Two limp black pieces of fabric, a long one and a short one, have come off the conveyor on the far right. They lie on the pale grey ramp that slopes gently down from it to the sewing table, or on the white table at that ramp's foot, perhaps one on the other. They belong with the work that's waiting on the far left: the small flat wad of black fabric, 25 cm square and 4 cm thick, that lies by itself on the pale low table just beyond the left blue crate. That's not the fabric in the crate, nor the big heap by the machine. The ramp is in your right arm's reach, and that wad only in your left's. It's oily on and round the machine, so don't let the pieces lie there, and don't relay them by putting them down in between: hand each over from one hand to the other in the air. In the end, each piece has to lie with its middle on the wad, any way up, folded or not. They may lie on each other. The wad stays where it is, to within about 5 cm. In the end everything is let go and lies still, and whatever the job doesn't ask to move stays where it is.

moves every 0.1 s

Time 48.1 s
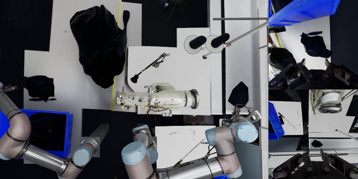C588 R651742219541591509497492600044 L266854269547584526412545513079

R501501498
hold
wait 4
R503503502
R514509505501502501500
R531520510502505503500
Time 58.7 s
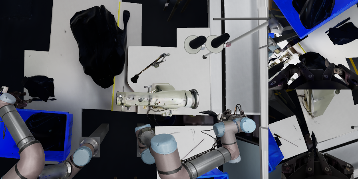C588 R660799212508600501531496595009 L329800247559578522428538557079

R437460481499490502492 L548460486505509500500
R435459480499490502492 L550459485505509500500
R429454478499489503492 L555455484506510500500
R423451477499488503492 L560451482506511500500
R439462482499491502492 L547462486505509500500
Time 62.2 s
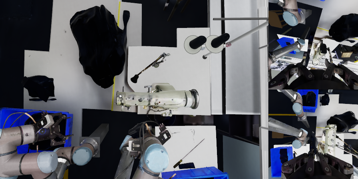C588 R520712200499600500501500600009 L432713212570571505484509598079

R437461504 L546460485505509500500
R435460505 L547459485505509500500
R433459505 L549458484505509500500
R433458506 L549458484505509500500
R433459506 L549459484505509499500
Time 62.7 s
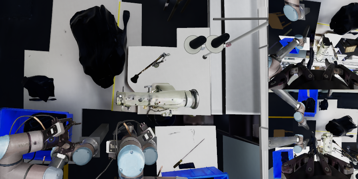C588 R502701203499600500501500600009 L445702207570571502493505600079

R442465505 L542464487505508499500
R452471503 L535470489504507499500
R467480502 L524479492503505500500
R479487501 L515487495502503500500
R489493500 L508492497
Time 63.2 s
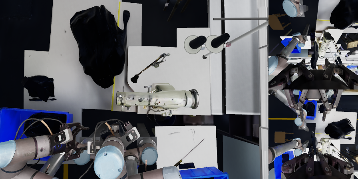C588 R486692205499600500501500600009 L456693203571571499500501600079

R495496500 L504496499
R498498500 L501498500
L501499500
hold
hold
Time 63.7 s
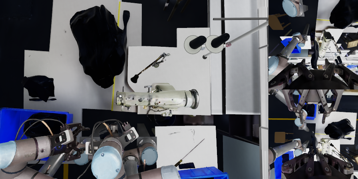C588 R485691205499600500501500600009 L457692203571571499501500600079

hold
hold
hold
hold
hold
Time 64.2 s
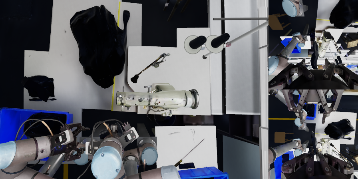C588 R485691205499600500501500600009 L457692203571571500501500600079

hold
hold
hold
hold
hold
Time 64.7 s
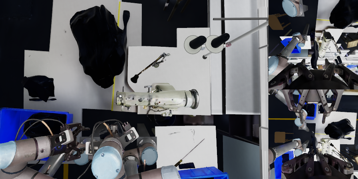C588 R486691205499600500501500600009 L457692203571571500501500600079

hold
hold
hold
hold
hold
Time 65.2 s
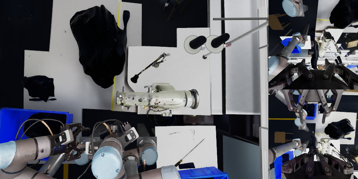C588 R486691205499600500501500600009 L457692203571571499501500600079

hold
hold
hold
hold
hold
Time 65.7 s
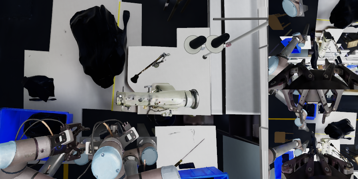C588 R486691205499600500501500600009 L457692203571571499501500600079

hold
hold
hold
hold
hold
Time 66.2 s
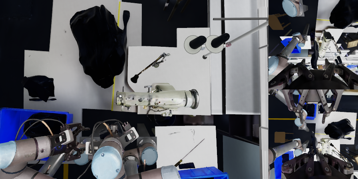C588 R486691205499600500501500600009 L457692203571571499501500600079

hold
hold
hold
hold
hold
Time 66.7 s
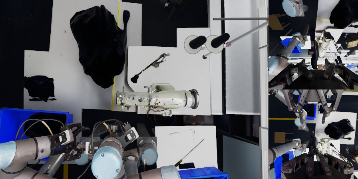C588 R485691205499600500501500600009 L457692203571571499501500600079

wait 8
L504504501
L515516504500500501500
L531532507
L548548507
L560558505
L563558501
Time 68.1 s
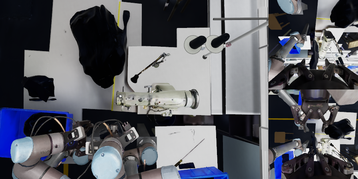C588 R485691205499600500501500600009 L467702204570572499501500600079

L554549498500499499500
L538534497
L523521497
L512511498
L506506499
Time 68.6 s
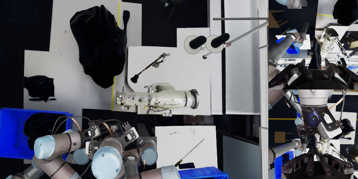C588 R486691205500600500501500600009 L478712203570571500500500600079

L502503499
hold
hold
L498498500
L498498501
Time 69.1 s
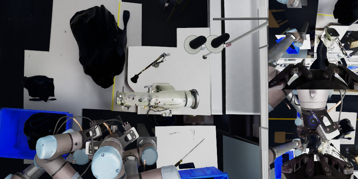C588 R486691205500600500501500600009 L479713203571571500500500600079

L498498500500500500460
L498497500500500500460
L499498500500500500460
hold
L500500500500500500460
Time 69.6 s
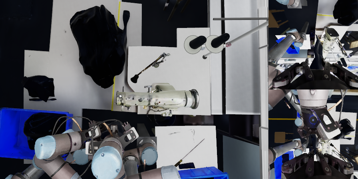C588 R485691205499600500501500600009 L478712203571571500500500600048

L500500500500500500460
L500500500500500500460
L500500500500500500460
L500500500500500500463
L500500500500500500474
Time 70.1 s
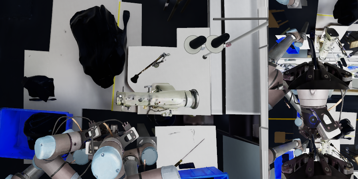C588 R486691205499600500501500600009 L478712203571571500500500600008

L500500500500500500490
L500500500500500500493
L500500500500500500493
L500500500500500500493
R500499500500500500535
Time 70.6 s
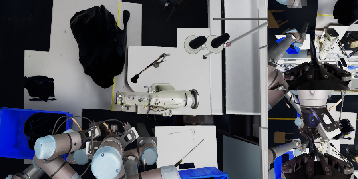C588 R486691205499600500501500600009 L478712203571571500500500600007

R500499500500500500535
R500494500500500500535
R500490500500500500535
R500491500500500500532
R500493500499500500517
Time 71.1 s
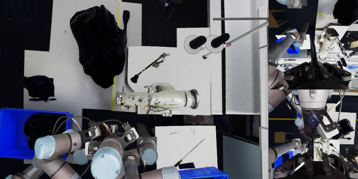C588 R485689205499600500501500600043 L478712203571571500500500600007

R500496500
hold
hold
hold
L500503507500499500493
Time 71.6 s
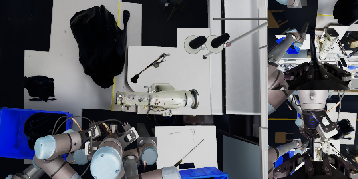C588 R485688205499600499501501600044 L478712203571571500500500600006

L500511525499495501493
L498523553499488503493
L491540587498480506493
L477560622497472508493
L477553604497476507493
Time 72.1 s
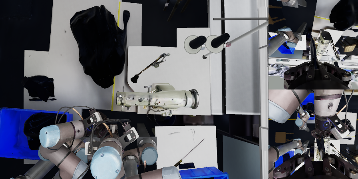C588 R485688205499600499501501600044 L477720221567574509486501599006

L456570625496470508493
L462555593496477506493
L434576614495470508493
L445560586496477506493
L410586607494469508493
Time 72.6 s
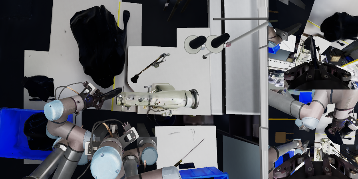C588 R485688205499600499501501600044 L467737251558579522461502592006

L426568580496476506493
L386596594494468508493
L407576570495475506493
L428558550496481505493
L392583553494474506493
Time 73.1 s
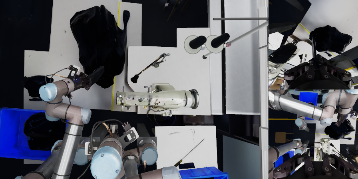C588 R485688205499600499501501600044 L440762279543584533436503577006

L414566539495480504493
L363601542493470506493
L389581530494476505493
L414563519495482504493
L381586510493475505493
